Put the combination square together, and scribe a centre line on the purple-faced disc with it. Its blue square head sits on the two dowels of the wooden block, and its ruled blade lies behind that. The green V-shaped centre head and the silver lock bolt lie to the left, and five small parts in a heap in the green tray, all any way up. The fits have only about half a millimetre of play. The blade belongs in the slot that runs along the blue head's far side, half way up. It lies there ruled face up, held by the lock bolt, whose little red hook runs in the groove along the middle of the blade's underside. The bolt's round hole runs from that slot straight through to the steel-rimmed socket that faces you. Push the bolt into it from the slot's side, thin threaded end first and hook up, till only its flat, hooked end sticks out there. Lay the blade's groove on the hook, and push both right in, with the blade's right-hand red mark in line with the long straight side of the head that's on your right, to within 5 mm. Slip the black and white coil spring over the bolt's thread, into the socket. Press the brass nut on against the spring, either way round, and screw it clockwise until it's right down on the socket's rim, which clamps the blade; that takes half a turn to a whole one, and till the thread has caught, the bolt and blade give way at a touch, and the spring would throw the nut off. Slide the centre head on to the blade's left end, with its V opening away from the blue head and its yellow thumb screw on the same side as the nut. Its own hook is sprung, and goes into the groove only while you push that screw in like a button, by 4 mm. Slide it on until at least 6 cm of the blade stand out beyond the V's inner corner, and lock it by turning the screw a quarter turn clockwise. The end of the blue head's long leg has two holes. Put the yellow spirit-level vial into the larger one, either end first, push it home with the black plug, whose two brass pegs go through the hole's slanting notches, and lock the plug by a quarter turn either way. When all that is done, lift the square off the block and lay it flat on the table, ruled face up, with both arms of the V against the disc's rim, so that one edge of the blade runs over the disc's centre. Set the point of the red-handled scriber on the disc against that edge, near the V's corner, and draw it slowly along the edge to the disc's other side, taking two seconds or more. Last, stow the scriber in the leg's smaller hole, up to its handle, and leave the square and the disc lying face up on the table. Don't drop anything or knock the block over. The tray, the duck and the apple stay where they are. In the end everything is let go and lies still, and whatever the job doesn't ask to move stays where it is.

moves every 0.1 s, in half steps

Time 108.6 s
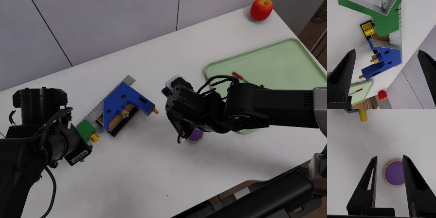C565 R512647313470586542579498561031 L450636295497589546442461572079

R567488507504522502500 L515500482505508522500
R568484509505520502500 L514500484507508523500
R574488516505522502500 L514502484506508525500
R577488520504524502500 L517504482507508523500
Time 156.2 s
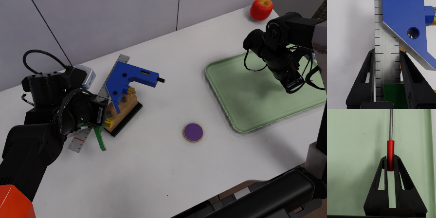C565 R602661343562578501527480406009 L460639321524571566595498468030

R495474491487464500492 L558508527501472503490
R493472490487464499492 L561512530501472503490
R492472490486464498492 L564520534502474501490
R492474490486464498492 L565524536504474502490
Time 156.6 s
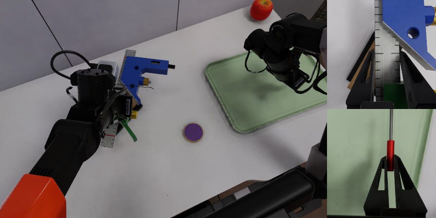C565 R600658342561579507550470419009 L472642326509571570599499488030

R492474490486464496492 L564528534501474503490
R490474489486464496492 L563532531501476503490
R489476486486462496492 L562536528501476503490
R491478487486464496492 L560540527501474503490
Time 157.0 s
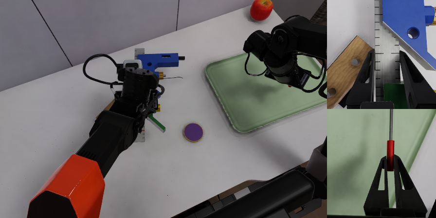C565 R598655341559579514568460438009 L484648331497571570600498506030

R489476486486464496492 L558544527500472504490
R488478488489464495492 L559546525500472504490
R489478486489462495492 L556550521500472504490
R490478484487464494492 L552550517500472504490
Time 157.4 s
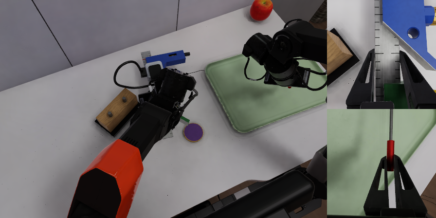C565 R595653339557580520580453463009 L495656335483571568597499526030

R494482489494480495492 L530534512500484504490
R494484489494480495492 L523532506502484505490
R492484488490474493492 L518528504503476503490
R492484488494476495492 L520526505502480505490
